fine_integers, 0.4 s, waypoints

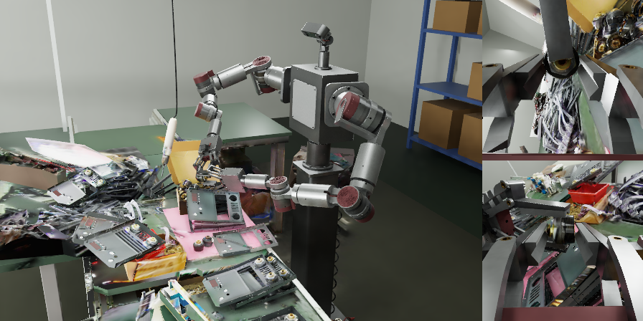R 484 74 191, 42 80 -43, 74 -57 -35, 35. L 488 88 187, 52 -83 -19, -43 -6 -90, 37. Camera 938 1738 880, -32 -88 -34, -94 34 0
48369,7450,19116,-20471,-7388,-10138,3493,48832,8796,18665,-10970,20841,-19283,3735

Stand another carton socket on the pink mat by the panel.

48372,7441,19106,-20467,-7401,-10139,4604,48835,8787,18653,-10985,20835,-19296,0
